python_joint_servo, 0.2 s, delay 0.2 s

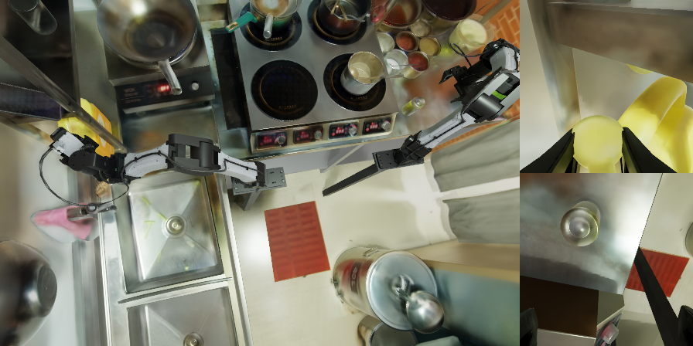R joints -46 101 81 -69 0 31, 225 -529 457, 0 1 -100, -97 -23 0, 89. L joints 82 129 92 30 40 4, 193 899 554, 74 67 -9, 67 -74 1, 28. Camera -201 440 1415, 21 -14 -97, -18 -98 10
right.servo_j([-0.799, 1.769, 1.406, -1.212, -0.004, 0.540])
right.gripper.move(0.089)
left.servo_j([1.435, 2.250, 1.614, 0.515, 0.695, 0.064])
left.gripper.move(0.028)

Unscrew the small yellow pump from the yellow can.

right.gripper.move(0.090)
left.servo_j([1.343, 2.167, 1.487, 0.571, 0.282, 0.015])
left.gripper.move(0.018)
